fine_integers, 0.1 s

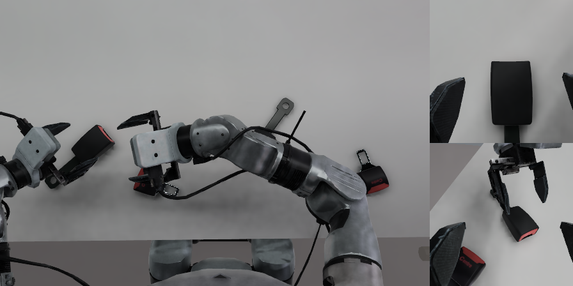R 226 151 142, -11 91 -39, 97 19 16, 81. L 252 264 71, 50 -60 -62, -77 -64 1, 81. Camera 167 1 721, 13 1 -99, -1 -100 -1
22605,15093,14160,-12698,-17143,-10178,8120,25221,26387,7109,22979,-10648,11094,8054

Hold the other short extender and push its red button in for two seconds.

22305,15396,13295,-13772,-16257,-10319,8216,25213,26417,7080,22982,-10650,11092,8186
